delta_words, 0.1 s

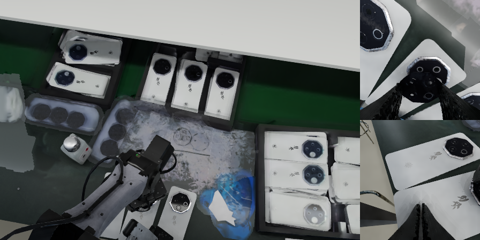R -117 936 51, -65 61 45, 56 -1 83, 6. L -94 921 143, -5 100 -7, 90 8 43, 47. Camera 951, 0 93 37, 100 0 0

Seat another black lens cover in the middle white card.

R right 2 down 4 near 3 tipnear 1 tipright 1 close 1 L right 5 up 9 away 9 tipaway 4 ccw 3 tipright 3 close 11
